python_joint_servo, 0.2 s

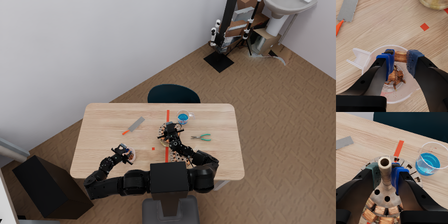R joints 35 25 -62 92 31 -43 -24, 375 -14 195, 85 16 -51, 22 -97 6, 14. L joints -8 -70 48 78 -48 -24 -16, 256 245 127, 61 -49 -63, -62 -78 1, 18. Camera -161 -8 1370, 48 -1 -88, -6 -100 -2
right.servo_j([0.612, 0.436, -1.074, 1.601, 0.537, -0.742, -0.423])
right.gripper.move(0.014)
left.servo_j([-0.132, -1.214, 0.839, 1.359, -0.831, -0.420, -0.271])
left.gripper.move(0.018)

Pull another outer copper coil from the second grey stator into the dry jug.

right.servo_j([0.506, 0.278, -0.899, 1.601, 0.273, -0.772, -0.485])
right.gripper.move(0.000)
left.servo_j([-0.135, -1.206, 0.844, 1.294, -0.802, -0.457, -0.315])
left.gripper.move(0.000)
